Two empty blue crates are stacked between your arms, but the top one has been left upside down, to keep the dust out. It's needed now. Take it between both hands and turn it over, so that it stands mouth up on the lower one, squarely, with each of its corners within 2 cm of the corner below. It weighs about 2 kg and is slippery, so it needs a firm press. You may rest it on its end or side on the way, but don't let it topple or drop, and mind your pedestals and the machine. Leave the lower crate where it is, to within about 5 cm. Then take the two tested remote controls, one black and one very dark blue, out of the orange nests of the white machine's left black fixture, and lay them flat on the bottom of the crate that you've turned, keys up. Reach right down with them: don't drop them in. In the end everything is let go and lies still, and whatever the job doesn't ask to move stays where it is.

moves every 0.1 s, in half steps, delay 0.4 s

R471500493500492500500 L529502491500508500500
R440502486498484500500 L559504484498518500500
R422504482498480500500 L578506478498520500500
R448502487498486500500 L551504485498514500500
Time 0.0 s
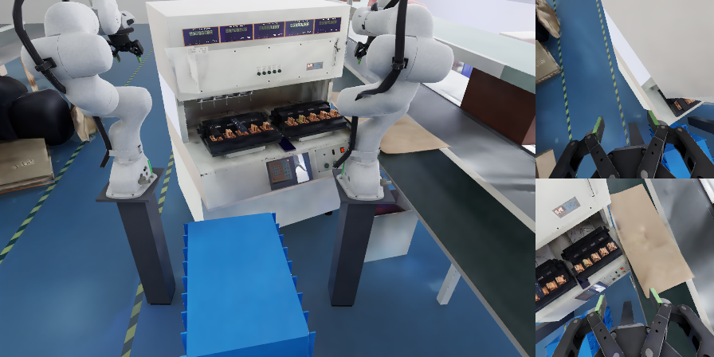C534 R611603630501588547600501496088e594559481 L344602635500588547600499501087e361559486

R452504485498486500500 L546506481498514500500
R443506478498484500500 L556506476498518500500
R429506473498480500500 L571508470498520500500
R452506481498486500500 L548506479498514500500
R454506481498486500500 L544508477498514500495
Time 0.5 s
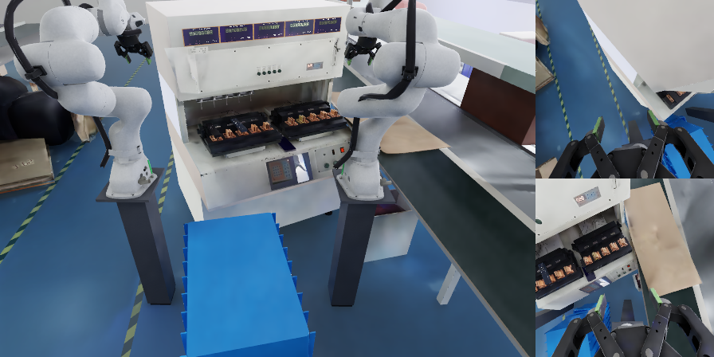C534 R598603628495589545600501509088e598563478 L357603632506589545599500487087e356562482

R445508474498482498500 L553510470498518500495
R430510465498478500500 L568512463498520500500
R451508477498486500500 L545508473498514500500
R455508477498486500493 L544510475498514500500
R449510471498482498493 L551512469498520500500
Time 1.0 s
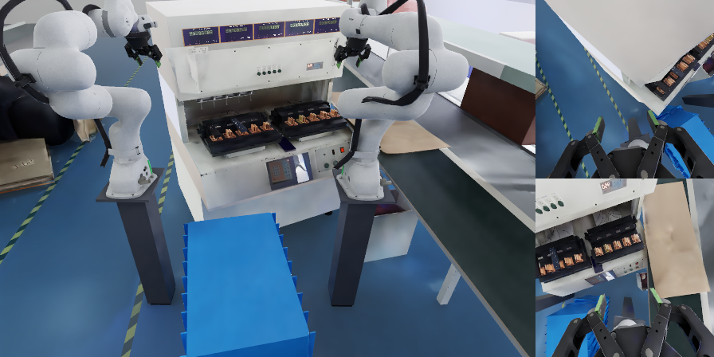C534 R584605622489590543597500525088e605566476 L371604625512590542596500472084e350566480

R434512463498476498494 L564514459498524500500
R455510473498484500500 L543510471498516500500
R457510474498484500500 L541510474498516502495
R451512469498480498500 L549514467496520502495
R435514458498474496500 L564516457496524502500
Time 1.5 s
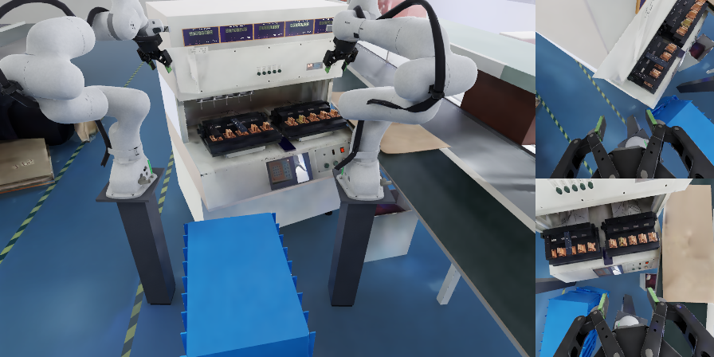C534 R569607615483591538591500541080e612570476 L386607617519591538589500455082e342570479

R459510472498484498500 L539510474498516500500
R465510473496486498494 L535512472498516502500
R458516466496480496494 L540518464496522504500
R441520454496474496500 L557522450496526504500
R463512472498484498500 L537512470498514500500e485498508
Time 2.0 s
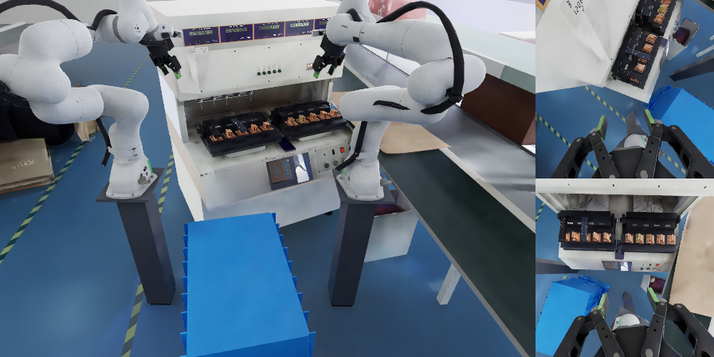C534 R556610607478592533582499557080e621571478 L398610609524592532580500440077e333572480

R471514471498484498495 L529514471498514502492e490500503
R464520462498480496495 L532520462498520504492
R450526447496476496500 L547526445496524504493
R469514469498486498500 L532516464496516502500
R475514470498484498500 L525516467496516502495
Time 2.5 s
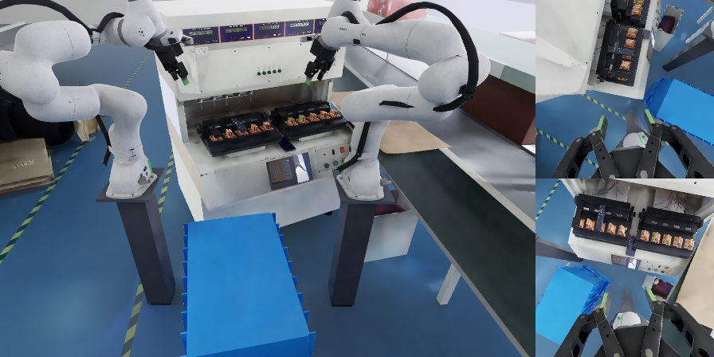C534 R546613598475593526571499570074e628571482 L408614600526593526568501427077e325572484

R469522457497478494500e511496511 L528520459498520504495
R458530440495474494500e520494520 L540526440496526504495
R474516466498486498500 L526516461498514502500
R481516468498486498491 L519516468498514504495e493496509
R475522454497478494491 L522522458499522506495e493496509
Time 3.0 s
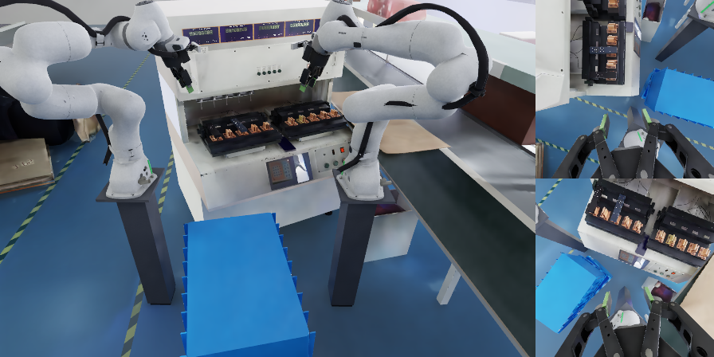C534 R537618588474594520557499582069e634570485 L416619589527595519553501416067e321571487

R467530437497474494493 L530528437495526507500
R470528441497476494495 L526528437496524504500
R476530442497476494495 L522528437497524506500
R478530442495476494500 L520528442497524506500
R480528440495474494500 L518528442497526506491
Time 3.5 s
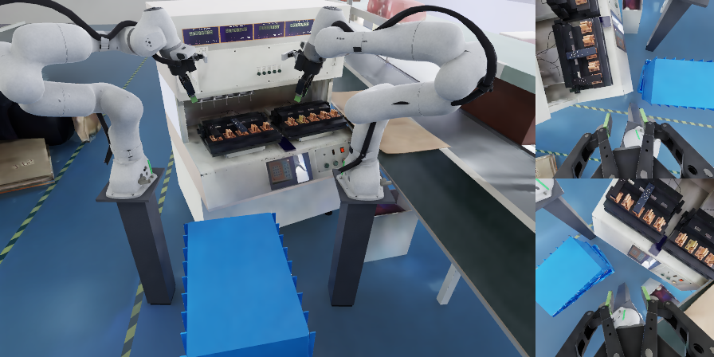C534 R530624575475596512540499592060e639568490 L423624577525596512536502407059e316570491

R481530438497474494500 L516528440496526504491
R482528440497476494500e504486522 L514528440498524504493
R484528441497476494490e498484518 L514530442498524504495e494488519
R484530443497476494490 L514530440499524506495e504482518
R481532438497474494493 L514530438497524506495
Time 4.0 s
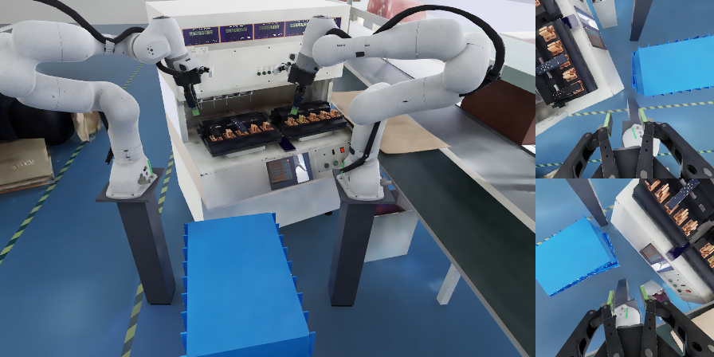C534 R524631559479598504517500599055e644565499 L428631561521598503513500401054e310566499

R488518461498486498500 L510516463498514502500
R488518463498488496495 L510518463498514502494
R489524451500480496494 L509524451500520504494
R485534431497476494495 L511534430499524506495
R487522455500486498500 L511522455498516502500
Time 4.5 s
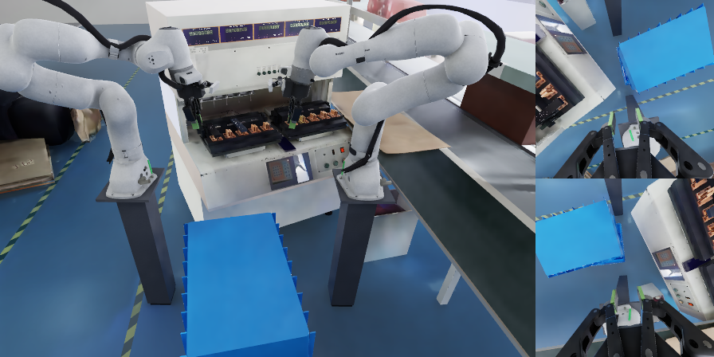C534 R520638544484599498495502600045e644559506 L431638545516599497491499400045e308563505

R490520459500486496494e480482504 L508522459498514502495e513488505
R488524447500480496494e474480505 L507526447500518502495e514488503
R487532431498478496500 L507534431500522504500
R489524453498486498500 L507524451498516502500
R493524454500486498495 L505522455498514502494
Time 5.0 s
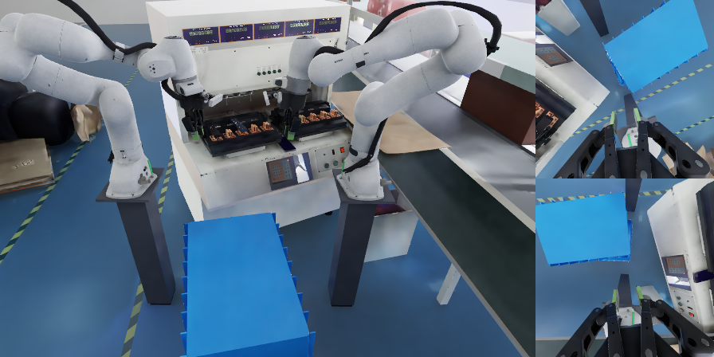C534 R518644532488599495479503598039e641553512 L433644533512599494474497403038e310557511

R494526446502482498495 L503526447500518502494
R493532430500480498500 L503532429500520502500
R495522452500486500500 L503524451500514500500
R497522456500486500495 L501522456500514500496e516490498
R500526444500482500495 L498526446502518500500e516492496
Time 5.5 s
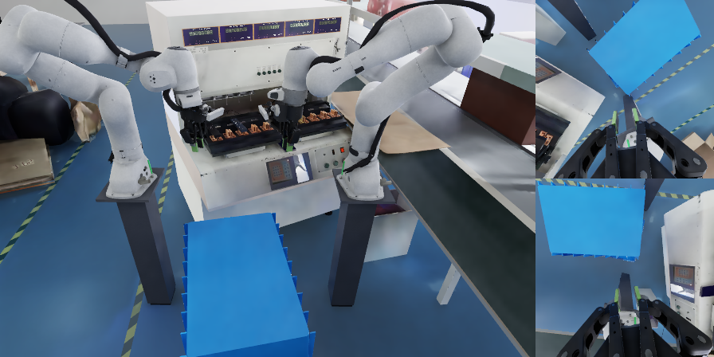C534 R516651518492599493463504593030e635548515 L434651519508599492459496409030e313553514

R501534430500480500500 L497534430502520500500
R499524454500486500500e475490495 L501524452500512500500
R503522455502486502500e483496492 L497524456500512500495
R507524447502482504500 L494526446502516498495
R511532430502482504500 L491534431502520496500
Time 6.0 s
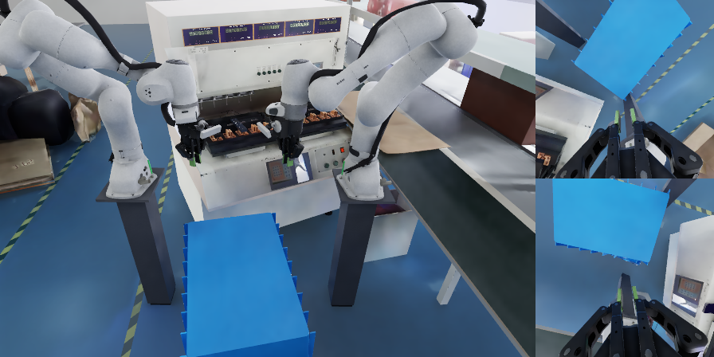C534 R516658503494600492448504585023e628543518 L433658504506599492444497417024e318549515

R505524453500488502500 L495524454502512498500
R507522455500486504492 L495524456502512498500
R515524448503482506492 L492526447504516496500
R521532433503480506495 L489534433503518494500
R513524454502486504500 L493524456502512496500
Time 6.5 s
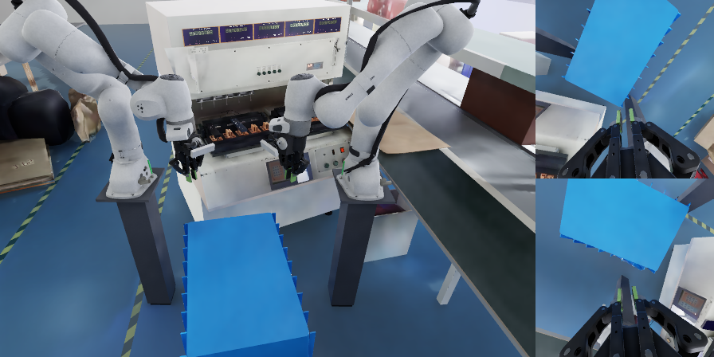C534 R518664489493600493436501577023e623541518 L431665490507600493432499426018e324545516

R512522459503486506500 L495524456502510496494e516502482
R517526452503482508500 L490526447503514492494e514506476
R526532437503480510500 L485532429505516489495
R516524458503486506500 L491524453503510494500
R514522460503486508494 L495522456504510496500
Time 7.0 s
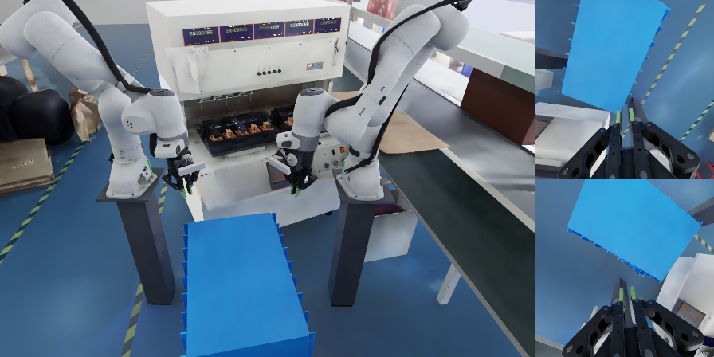C534 R522670477490599494425497566015e617539517 L429671478509599494423504436018e329543515

R521524452503482510494e490506477 L492524447503514492500
R532530440503480512495 L483530431505516489500
R520522460503488508500 L489524455503508492500
R516520462503488508500 L495522456503508492494
R523524455503482510500 L490524445503512490494
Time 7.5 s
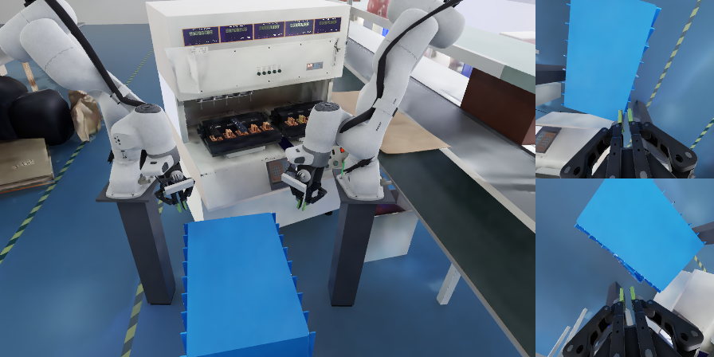C534 R527676464484599495415489552012e612539515 L426677464516599496416511447012e332545509

R535530446503480514500 L483530433505514487495
R521522466503488512500 L489522455505508491500
R521520466503488510495 L491520455503508492500
R527522455503482510495 L488522445503512492500
R535528448503480512500 L483530433505514487490
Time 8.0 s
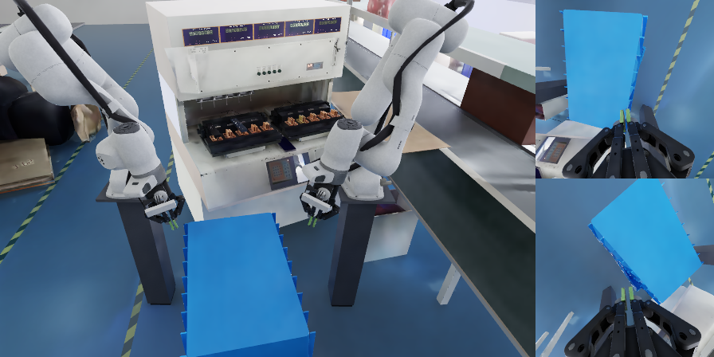C534 R534683452476597494409480537009e613542508 L423683449524597497412521458006e330551501

R523522467503486510500 L489522455503508492494
R523520467501486510500 L491518455503508492500
R528520459503484510500 L490520445503512492500
R537528452503482514496 L485528433505514487500
R527522465503486510496 L489524453503508490500
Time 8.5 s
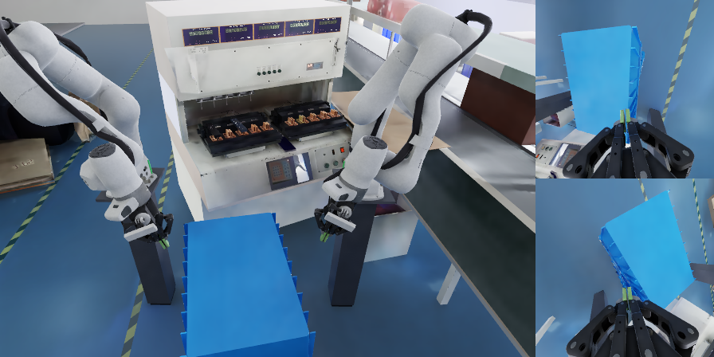C534 R541688442468594493407470523004e619548501 L419689437532595498410529467005e324560494

R522516476501488508496 L494514462503506494500
R518510478501490506500 L494510466504508496500
R520514476503490506500 L494514466503506494500
R516514480503492506500 L495514474501504494500
R510508485500494504500 L496510478502504496500
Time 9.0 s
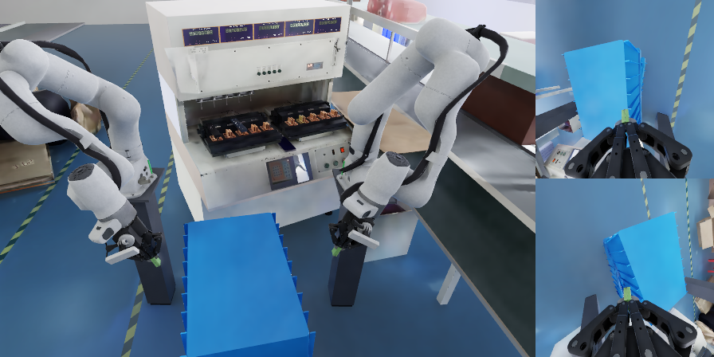C534 R550694432460591490408461508000e629556495 L415695423540591497411539477000e317572488

R509506487 L496506482
R509506491500496502500 L499506486502502498500
R509506489502496504500 L499508486502504498500
R509506489502496504500 L496508484
R509506489500496504500 L499506486502502498500
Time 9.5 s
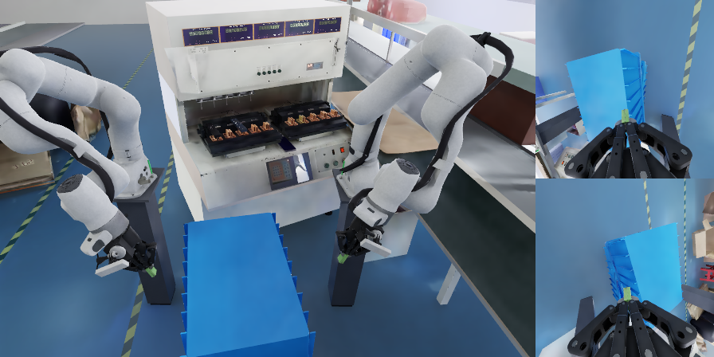C534 R554697427457590488410457500000e633560493 L414697416544590497411543483000e315578486

R505504493 L501504490
L500504496
hold
hold
hold
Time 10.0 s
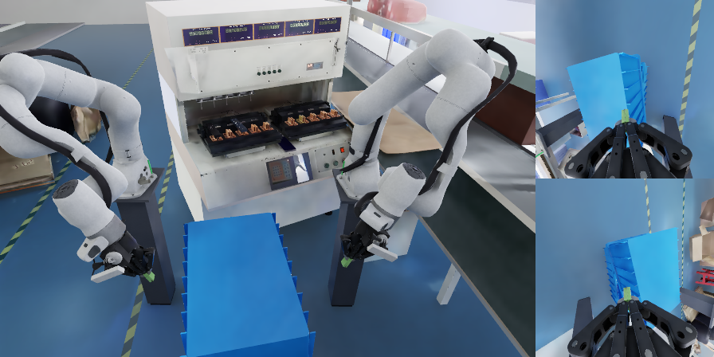C534 R556698425455589487411455496000e636563493 L413699412545589497412544486000e315581484

R495530494513492505500 L497514506506496495500
R493560489523486510500 L495526511513490491500
R491552487519492508500 L495522507511492491500
R495546486517490506500 L494520505511492491500
R495550488523484506500 L497522512511490491500
R493546489517490506500 L501520508511492491500
R489552487517490510500 L495522507509492491500
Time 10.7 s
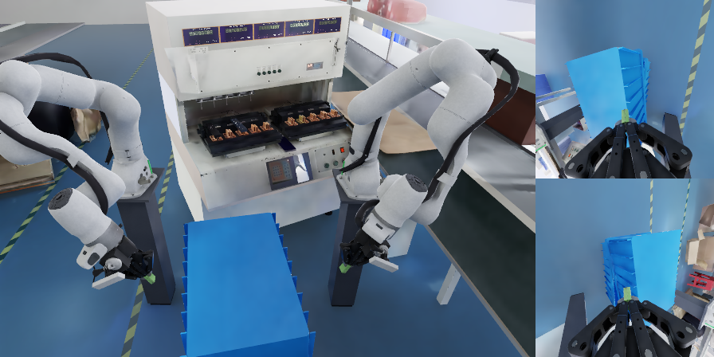C534 R555706424452587493414452486000e638570489 L412702414549587503414549485000e312586484

R495552488523486508500 L495524515513490491500
R495542488519490506500 L499518508511492491500
R491546487517488508500 L497524506509492489500
R491550489523484508500 L498526516511490491500
R493546491517490506500 L497522512509494491500
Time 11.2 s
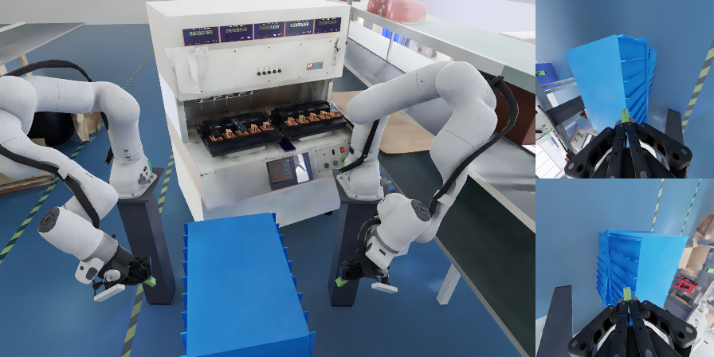C534 R553718422447585502420450468000e641585482 L412708417554583516419556483000e308597483

R489550487517488506500 L497526508509494491500
R489548489523484508500 L498530518513490489500
R495544488517490506500 L499524512511492491500
R491548489515488507500 L499530510509494491500
R489548489521482508500 L500532522511490489500e515524488
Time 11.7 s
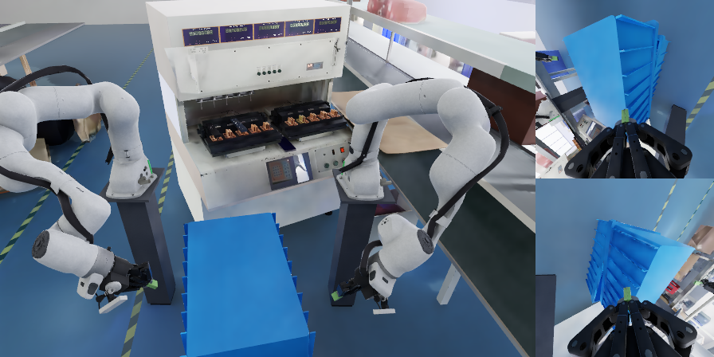C534 R551731420440579510428452450000e643601478 L411715420560576527426565483000e306608483

R491542491517488506500 L499528514509492491500e517514488
R487548489517486506500e479548488 L501534512509494489500
R487548487523482506500e472544487 L505532526511492487500
R489540489515488505500 L500532522509496489500
R485548492515486505500 L500538520507498489500e515518490
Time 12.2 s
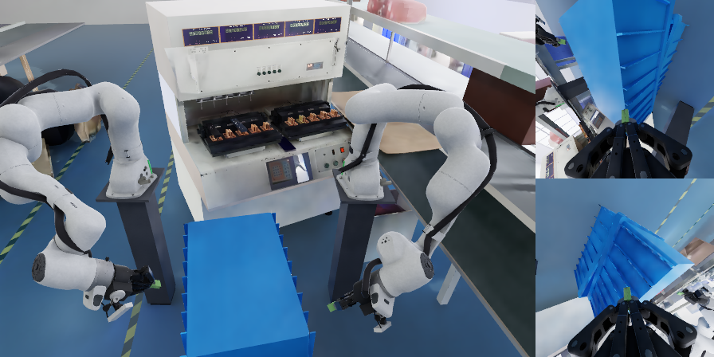C534 R548744418433573515439458433000e641615475 L411722426564566540434573485000e307617482

R487548491521480506500 L505534532509492487500e523512486
R491540491515486507500 L504532524507494489500
R483546492515484505500e465536490 L508538523505498489500
R481544490521478504500e458530486 L508538537507500485500e510524499
R487538491514488503500 L503530530505500489500e515504490
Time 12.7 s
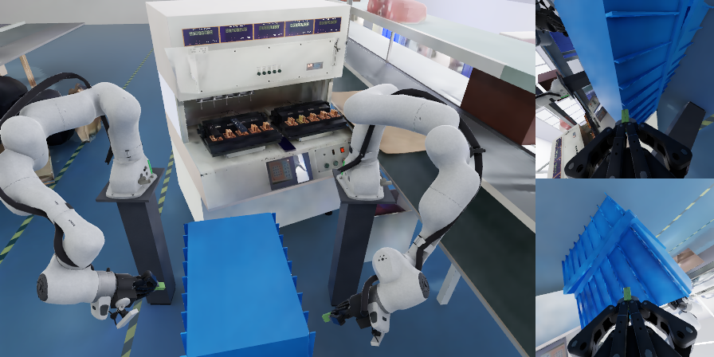C534 R545756417428567516452468418000e636627473 L412730432568556548442581488000e309625481

R483536494510488503500 L506528521501500492500
R491528493514482503500 L512518521499500494500
R485536495514482503500e467524493 L510528533503502490500
R485524495506490501500e465506488 L504522520501504494500e511498493
R489512491504494500500 L503510510500502496500e518480482
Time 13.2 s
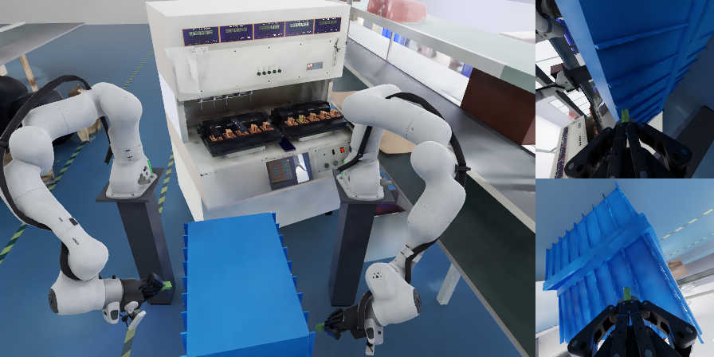C534 R540768416423563515465478409000e629637472 L413740440573545552452587492000e313630479

R491510495506492499500 L507508507
R496518500506490499500 L512514517500502498500
R492514497506492499500e479502494 L502518518500504496500
R491506493504492500500e475494489 L499510512499504494500e506492495
R493506493504494500500 L503506508e516480484
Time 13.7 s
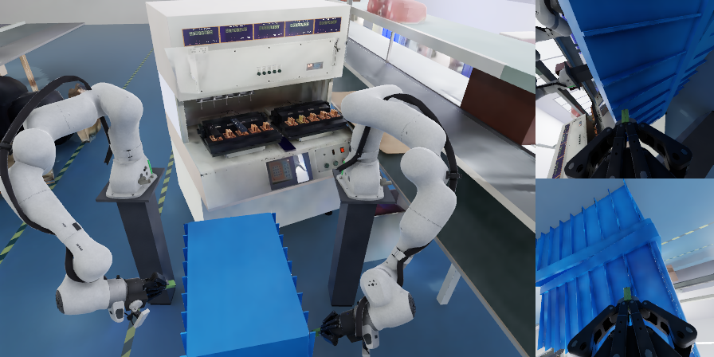C534 R537775415421561511477488404000e622641471 L416744445575541552457590492000e315630478

R494508499504494500500 L507508509
R498512498504494500500 L507510509500500498500
R498506496 L499506508
R497500494e485494493 L496504502e506492495
R499496494e487492493 Le513482489
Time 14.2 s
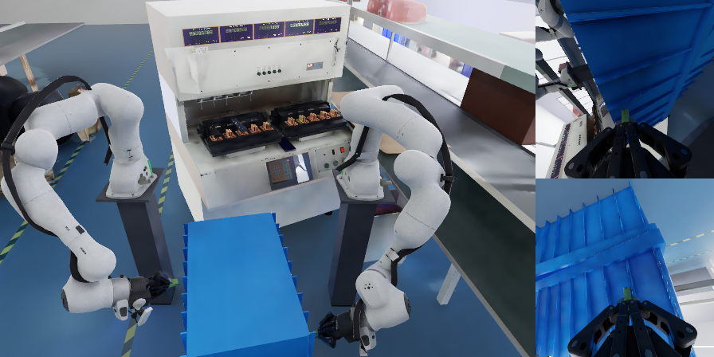C534 R535778416421561508484492402000e618643470 L417746449577539550459591493000e317630477

R498496496
R500496498
R502496498 L494502501
hold
R496498498
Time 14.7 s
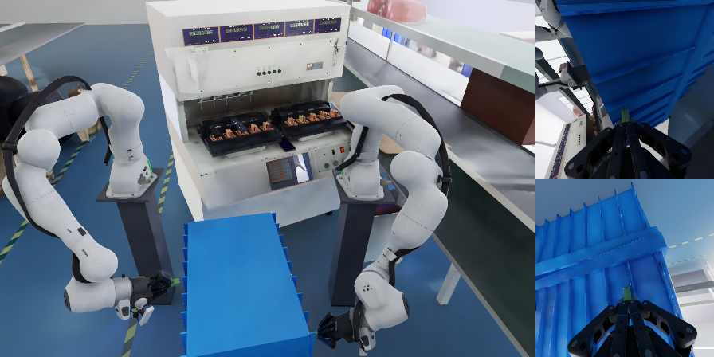C534 R535780416421561507486493401000e616643469 L418747450578538550461592493000e318629476

hold
hold
hold
hold
hold
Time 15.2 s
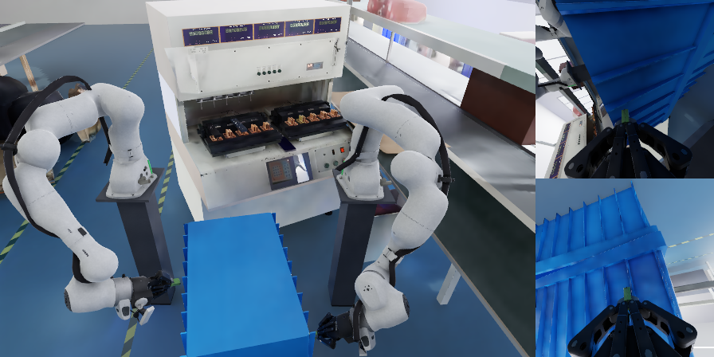C534 R535779415421561508486494401000e616643469 L418747450578537550461592493000e319629476

hold
R496500498 L506500501
R490500497 L512500503
R484498498 L516500500
R484498498 L516500498e521486488
R486498499500500504500 L512500499e521484486
R488498501e481494492 L510500501
R490496499e477490490 L510498503500502500500
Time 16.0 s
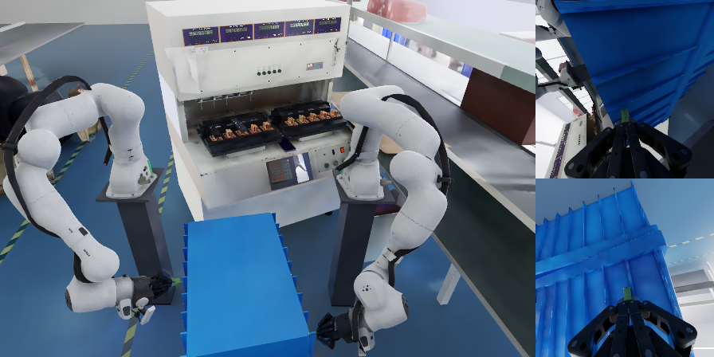C534 R534779415421561508485494401000e615643469 L419747451578538550460592493000e319629475

R486496497 L511498505
R482494498500502502500 L507498509500504498500e502490498
R479496496500502504500 L505498514500504498500e504486496
R473496495500506502500 L504498520500504500500
R471496493500506502500 L502498524500504500500
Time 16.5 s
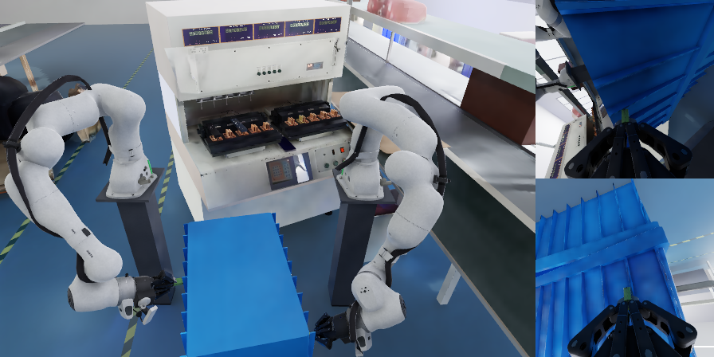C534 R532779415421560508485494401000e612642468 L420747450578538550460591493000e322626473

R469496493500506502500 L503498528500506498500
R469496495500506504500e467504495 L505498530502508498500
R469496495500506502500e465504496 L507496531502506498500
R467496493500506502500 L507496531500504498500
R465496496500506502500 L509496529500506498500e494490503
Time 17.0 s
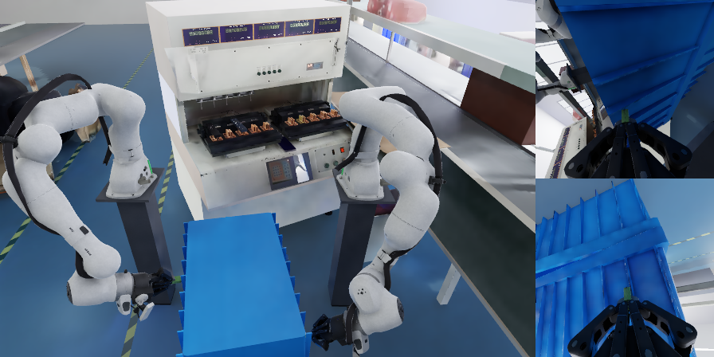C534 R529779414421561511481494402000e608642467 L418747453580539546459591494000e320623474

R465494496500506504500 L509496529502506498500e494492503
R470496497 L512496523
R500500500500500500500 L500500500500500500500
R500500500500500500500 L500500500
R509498505
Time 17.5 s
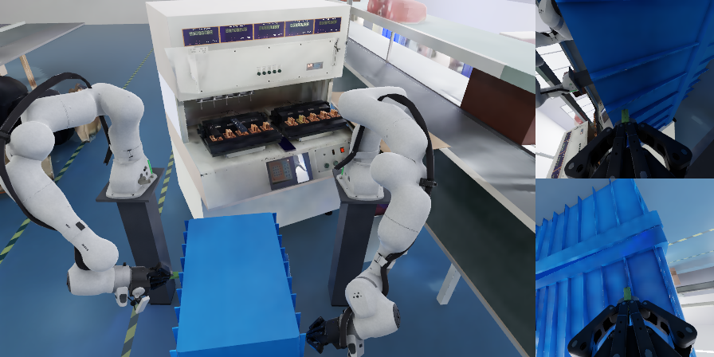C534 R526779413422561516476494403000e602643467 L415747459583538540459591497000e315622477

R507496505
R506496501
R500496502
hold
hold
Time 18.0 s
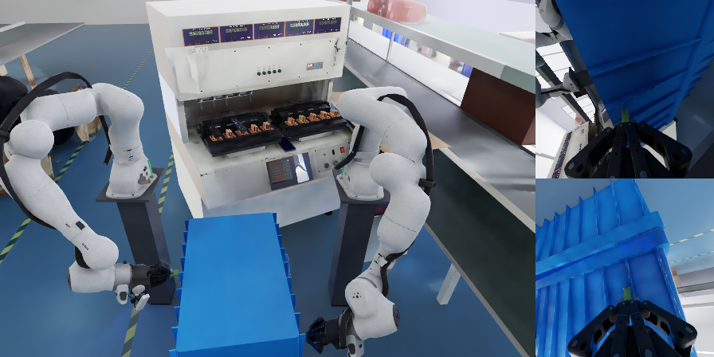C534 R526780414422561516475494403000e602644467 L415747460583538540459591498000e315621477

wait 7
L487500528502496500500
L474500555502492500500
L475500547502494500500
L480498542502494502500
L486500556502490502500
L489502553502490502500
